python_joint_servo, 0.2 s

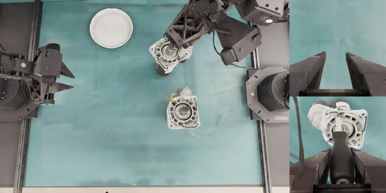R joints -13 2 -13 0 99 -143, 83 -102 302, 1 2 -100, -64 77 1, 22. L joints -1 -44 56 2 43 -1, 2 220 172, 1 -57 -82, -100 1 -1, 24. Camera -164 13 799, 19 -2 -98, 1 -100 2
right.servo_j([-0.227, 0.042, -0.234, 0.008, 1.731, -2.490])
right.gripper.move(0.022)
left.servo_j([-0.021, -0.760, 0.973, 0.031, 0.753, -0.024])
left.gripper.move(0.024)

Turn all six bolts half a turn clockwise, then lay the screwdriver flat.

right.servo_j([-0.226, 0.048, -0.231, 0.016, 1.717, -2.128])
right.gripper.move(0.000)
left.gripper.move(0.025)
